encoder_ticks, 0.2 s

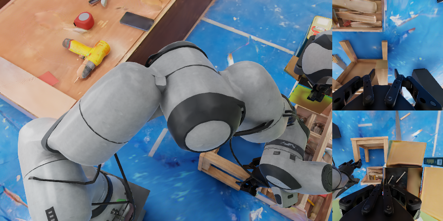R joints 3 8 8 -133 -2 140 -68, 507 -206 473, 0 0 -100, 98 -19 0, 3. L joints -41 54 -21 -106 42 124 4, 265 -97 217, 4 48 -88, -99 13 2, 66. Camera -4 3 1184, 39 25 -89, 38 -92 -9
2080,2134,2139,534,2027,3646,1277,3,1577,2667,1809,846,2531,3459,2097,66

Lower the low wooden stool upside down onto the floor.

2080,2134,2139,534,2027,3646,1277,0,1568,2691,1821,863,2549,3484,2088,66
